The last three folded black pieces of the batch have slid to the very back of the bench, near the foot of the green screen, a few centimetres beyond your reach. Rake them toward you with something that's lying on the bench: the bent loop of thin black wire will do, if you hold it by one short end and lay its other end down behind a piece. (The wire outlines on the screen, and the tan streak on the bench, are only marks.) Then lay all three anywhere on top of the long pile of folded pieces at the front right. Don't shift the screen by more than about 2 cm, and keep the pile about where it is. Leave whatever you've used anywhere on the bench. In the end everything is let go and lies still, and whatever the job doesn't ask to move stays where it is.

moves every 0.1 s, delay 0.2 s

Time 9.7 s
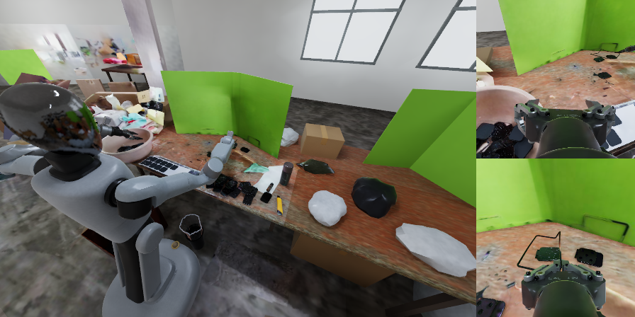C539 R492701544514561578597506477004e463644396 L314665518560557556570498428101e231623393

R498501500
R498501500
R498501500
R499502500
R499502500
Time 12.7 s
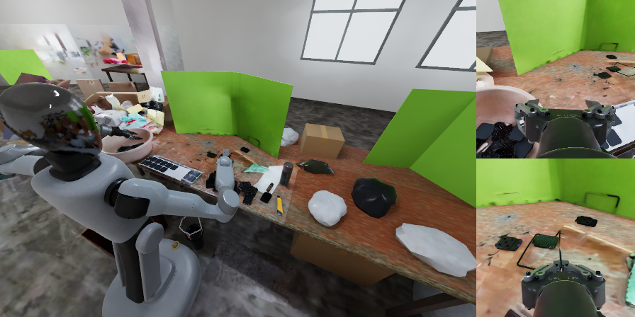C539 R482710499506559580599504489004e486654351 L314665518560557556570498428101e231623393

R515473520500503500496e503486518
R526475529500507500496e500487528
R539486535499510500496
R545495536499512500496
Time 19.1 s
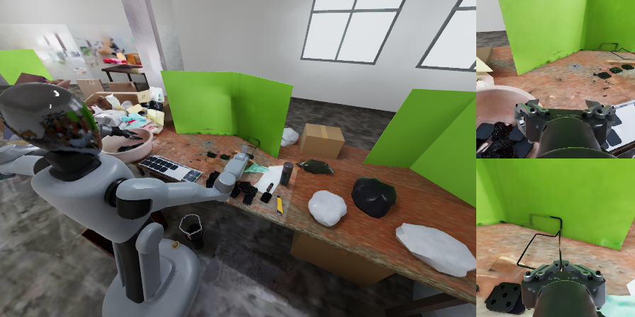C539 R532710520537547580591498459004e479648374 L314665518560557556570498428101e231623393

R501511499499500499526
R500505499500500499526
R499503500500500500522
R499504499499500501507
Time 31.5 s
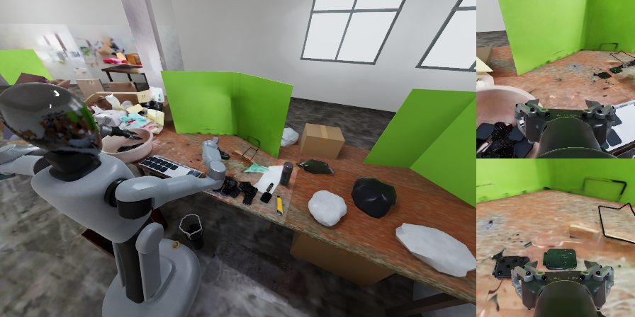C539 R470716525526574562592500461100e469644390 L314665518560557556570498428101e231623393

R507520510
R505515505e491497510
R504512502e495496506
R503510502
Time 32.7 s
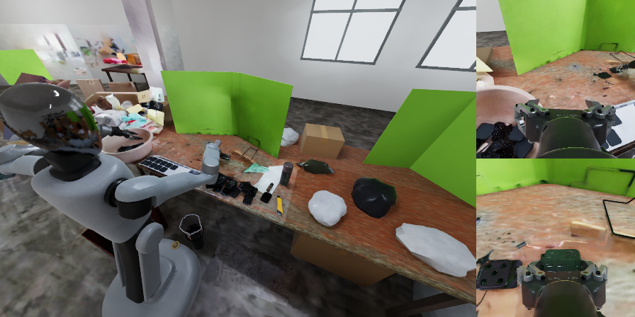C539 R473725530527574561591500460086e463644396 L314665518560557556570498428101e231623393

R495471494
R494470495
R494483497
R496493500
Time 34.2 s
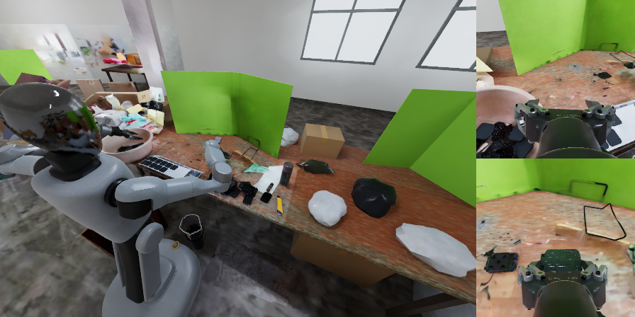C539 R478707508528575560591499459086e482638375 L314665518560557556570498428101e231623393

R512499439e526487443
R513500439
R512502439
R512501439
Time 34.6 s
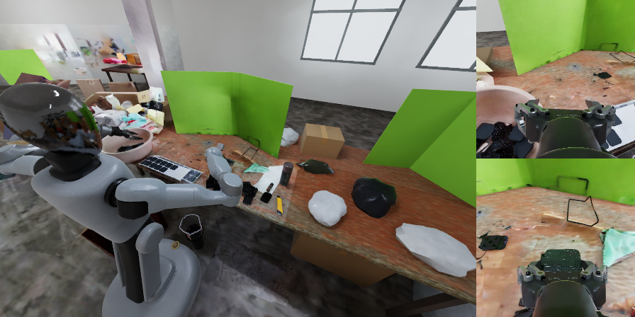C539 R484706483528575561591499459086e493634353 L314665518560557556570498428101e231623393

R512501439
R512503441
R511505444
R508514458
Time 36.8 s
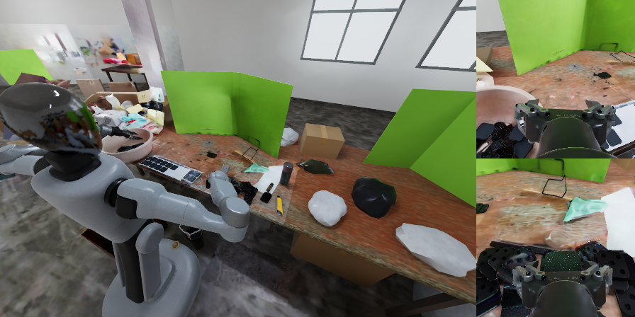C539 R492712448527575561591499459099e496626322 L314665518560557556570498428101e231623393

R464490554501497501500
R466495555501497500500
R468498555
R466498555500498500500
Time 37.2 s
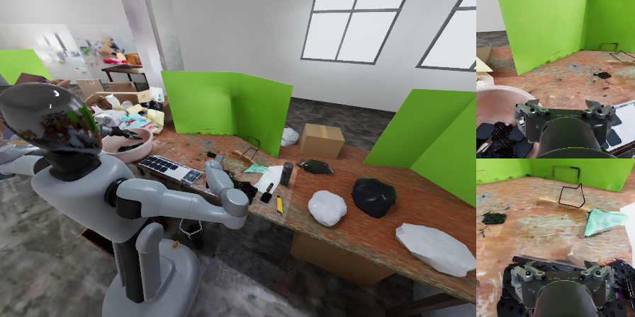C539 R479708467525575562593500463100e495633338 L314665518560557556570498428101e231623393

R467498555500497500500e481521554
R468498556e478517554
R468499555501498500500
R467499555
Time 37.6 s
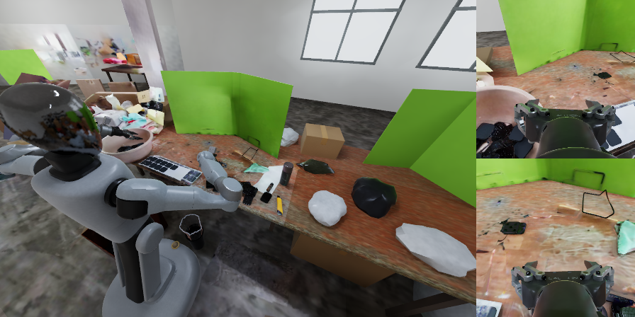C539 R464708490522575563594500466100e488641361 L314665518560557556570498428101e231623393

R470502554500498499500
R468504555
R471509552
R472511551
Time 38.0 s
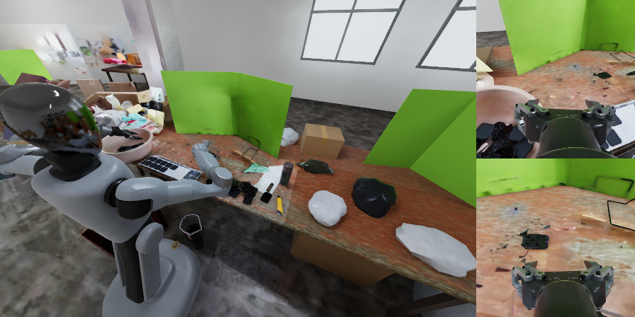C539 R449709512520574564595500470100e476644382 L314665518560557556570498428101e231623393

R480511539e466493536
R488509529e474490527
R499503515
R502500505
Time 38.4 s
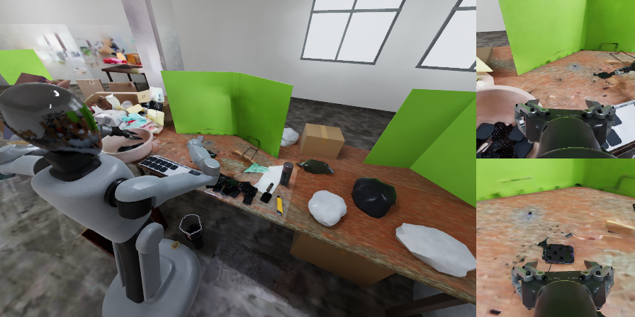C539 R439714528520574564595500470100e463644396 L314665518560557556570498428101e231623393

R503499501
R502499501
R501498500
R500498500
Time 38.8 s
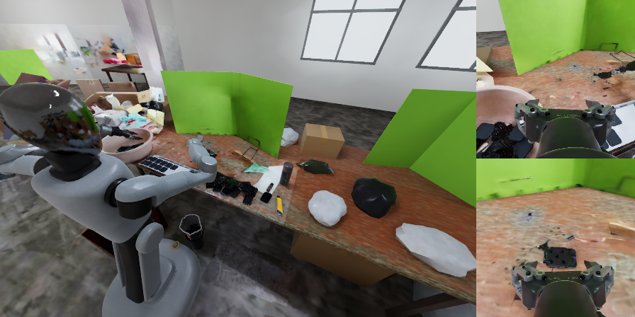C539 R439714529521574564595499469100e460643399 L314665518560557556570498428101e231623393

R500498501
R501498501
R501498500
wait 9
R502508507
R504516513500502500500
R505522515499504500500
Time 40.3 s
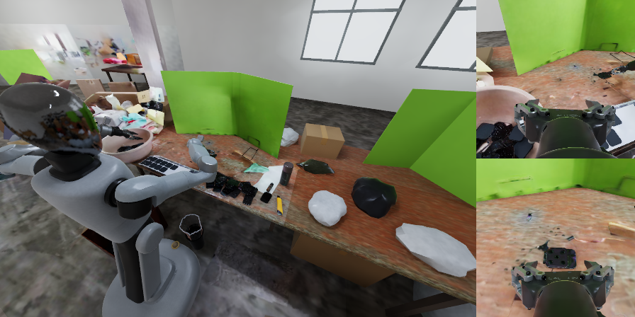C539 R439714530521574564595500469100e459643400 L314665518560557556570498428101e231623393

R505525515499505500500
R505520510500503500500
R505516505
R504513503
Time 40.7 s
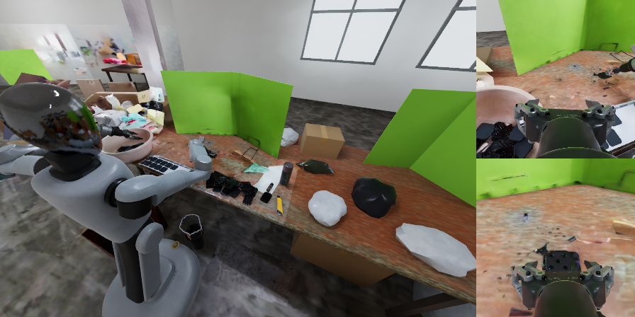C539 R440722536523574563594500465100e452645404 L314665518560557556570498428101e231623393

R500512503
R499509501499500500465e495497504
R500505500499500500465e498496503
R500500501500500499472
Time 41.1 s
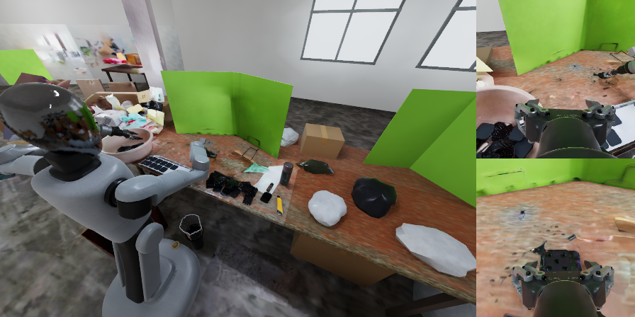C539 R442726537524575562593500464093e449646405 L314665518560557556570498428101e231623393

R498502499500500500479
R498501500500500500479
R498501500500500500479
R498490497
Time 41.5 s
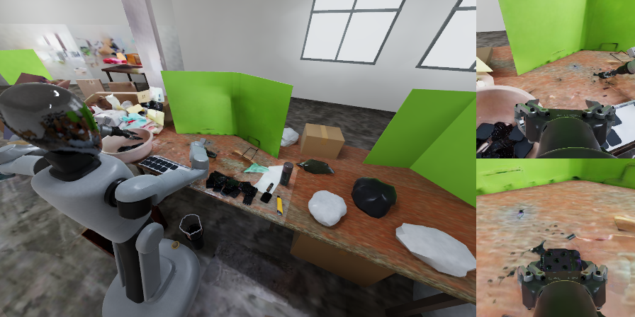C539 R442726537524574562593500464086e449645405 L314665518560557556570498428101e231623393

R496478494
R495470494
R494470495
R494483497
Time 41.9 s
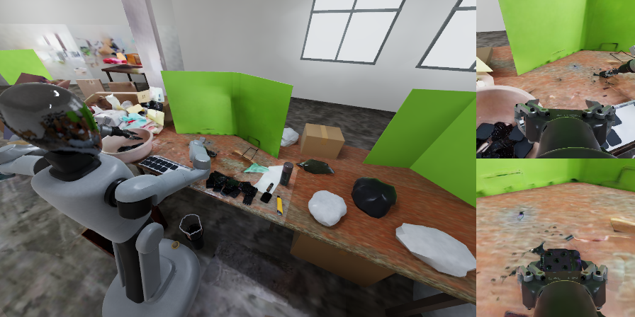C539 R442719535525574562593499463086e452643404 L314665518560557556570498428101e231623393

R496494499
R498500499
hold
hold
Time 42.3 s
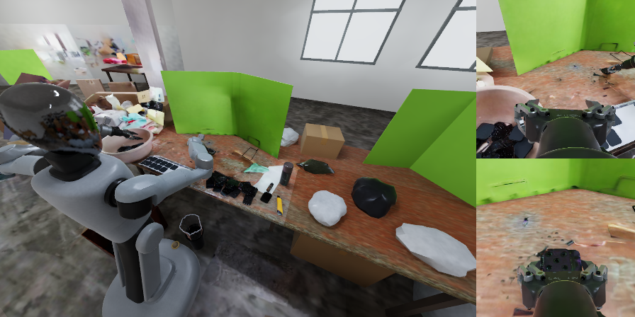C539 R441714534524574563593500464086e456641403 L314665518560557556570498428101e231623393

hold
R504495490
R508489480
R514484465
R514481455
R515485448
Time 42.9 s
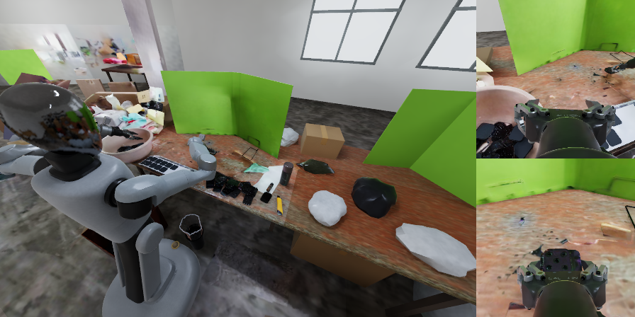C539 R445711526525574562593499463086e464641396 L314665518560557556570498428101e231623393

R514490446
R515497443
R516499443
R517500443
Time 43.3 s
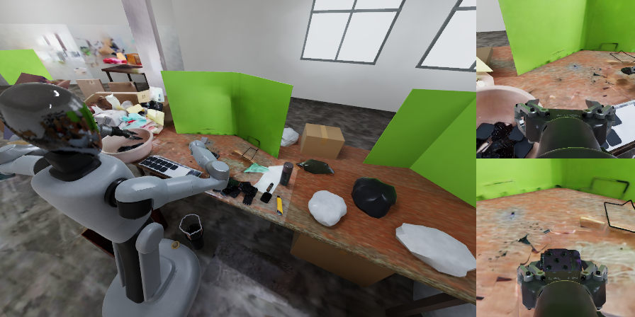C539 R454707505525574562593499463086e480639379 L314665518560557556570498428101e231623393

R517500443
R518500443
R517500443
R516504446
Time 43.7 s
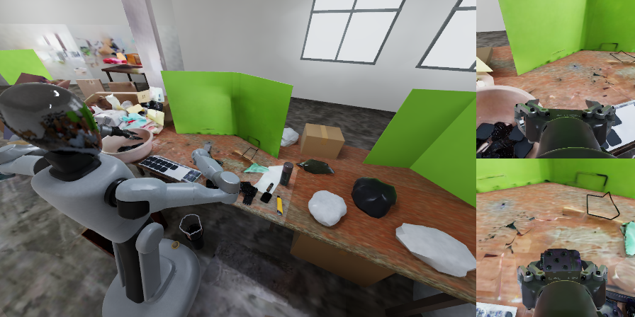C539 R463706482525574562593499463086e491637358 L314665518560557556570498428101e231623393

R515507450e510494447
R510516463e504501462
R505523475
R501522488
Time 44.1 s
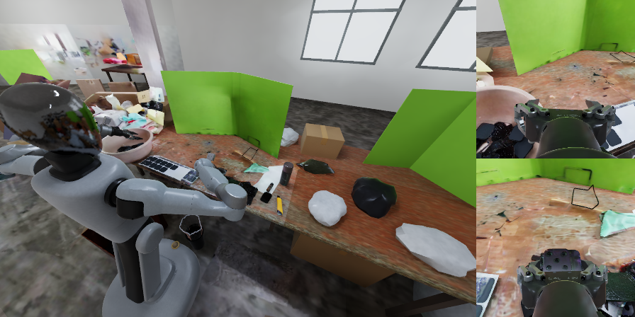C539 R470710462525574563593499464086e495634339 L314665518560557556570498428101e231623393

R501519494
R500510499500500500514
R499505500500500501510
R499501501500500501508
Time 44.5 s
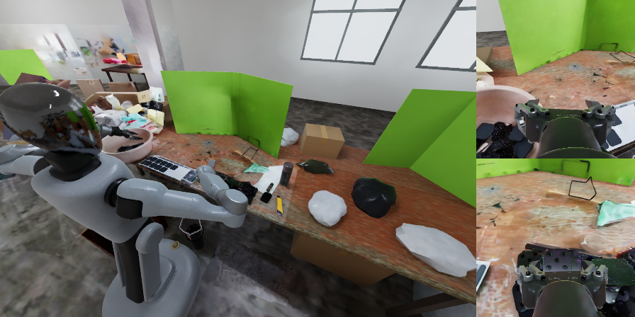C539 R470716459524574562593499464087e495634335 L314665518560557556570498428101e231623393

hold
hold
hold
hold
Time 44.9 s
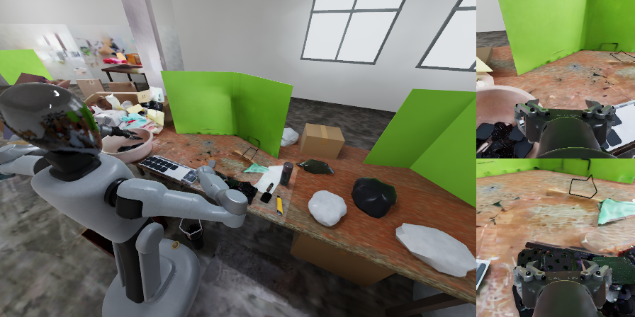C539 R470716459524575562593500464095e495635335 L314665518560557556570498428101e231623393

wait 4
R499487498
R498475496
R496460489501499499505
R492454480501499499505
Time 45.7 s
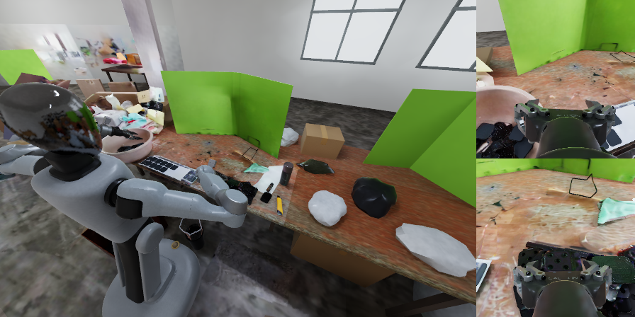C539 R470712458524575562593500464095e496633334 L314665518560557556570498428101e231623393

R491460479
R491469482
R495485489
R498494497
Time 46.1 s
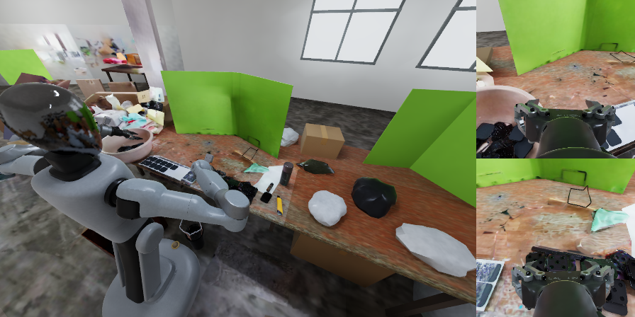C539 R467697450524575562593500465100e497627328 L314665518560557556570498428101e231623393

hold
hold
hold
hold
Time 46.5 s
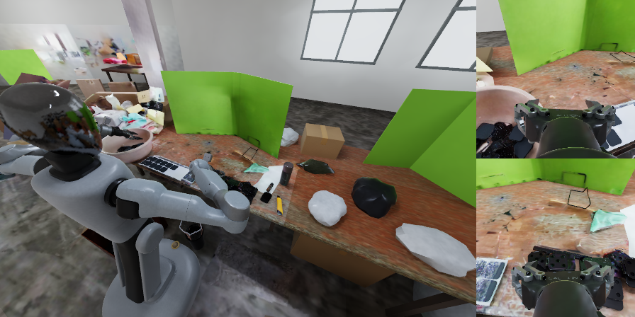C539 R467696450524574563594500465100e497626326 L314665518560557556570498428101e231623393

hold
hold
hold
hold
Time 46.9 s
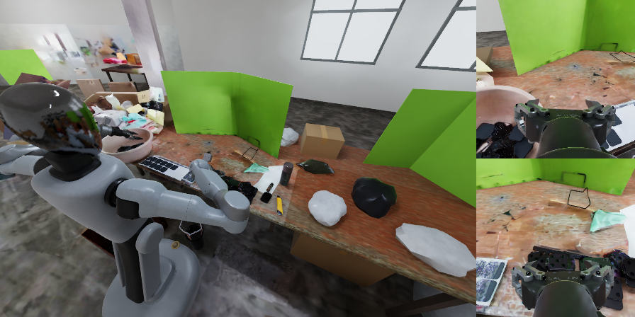C539 R467696450524574563594500465100e497626326 L314665518560557556570498428101e231623393

hold
hold
hold
hold
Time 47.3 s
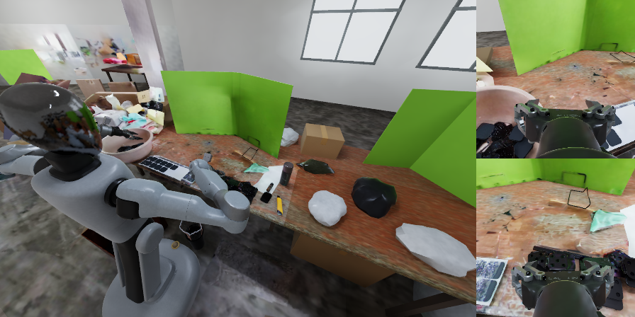C539 R467696450524574562594500465100e497626326 L314665518560557556570498428101e231623393

done
